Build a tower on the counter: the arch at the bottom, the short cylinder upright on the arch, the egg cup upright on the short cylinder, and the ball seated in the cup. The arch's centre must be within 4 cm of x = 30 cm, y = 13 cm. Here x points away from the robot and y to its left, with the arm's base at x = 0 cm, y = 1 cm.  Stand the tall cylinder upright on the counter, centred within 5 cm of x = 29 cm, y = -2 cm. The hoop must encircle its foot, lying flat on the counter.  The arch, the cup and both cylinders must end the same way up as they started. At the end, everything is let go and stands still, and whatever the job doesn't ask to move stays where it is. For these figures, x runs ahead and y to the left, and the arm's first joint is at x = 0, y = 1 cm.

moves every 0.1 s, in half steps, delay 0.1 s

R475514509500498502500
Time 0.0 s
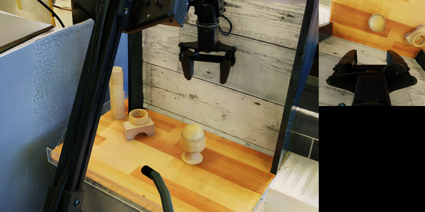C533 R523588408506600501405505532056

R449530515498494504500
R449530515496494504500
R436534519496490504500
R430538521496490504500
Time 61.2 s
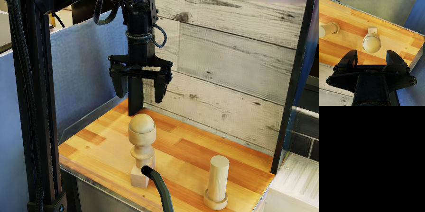C533 R494584386501600499403502526055

R504488502
R504488502
R504490502
R504492502
R504492500
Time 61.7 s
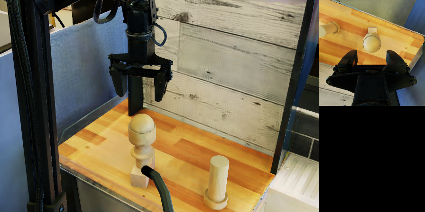C533 R494583386501600499403502526055

R504496500
hold
hold
hold
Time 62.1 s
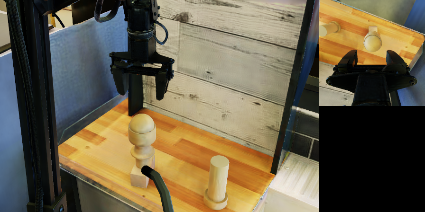C533 R495583386501600499404502527055

hold
hold
hold
hold
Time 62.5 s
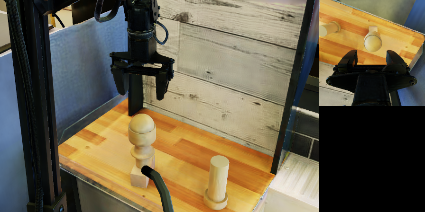C533 R495583386501600499404502527055

hold
hold
hold
hold
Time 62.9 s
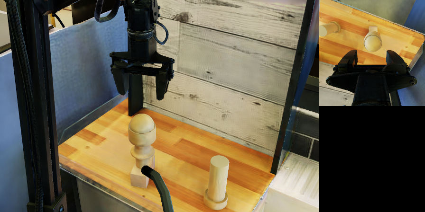C533 R495583386501600499404502527055

hold
hold
hold
hold
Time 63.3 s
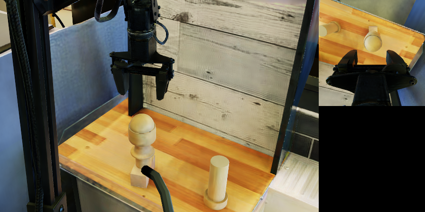C533 R495583386502600499404502527055

done
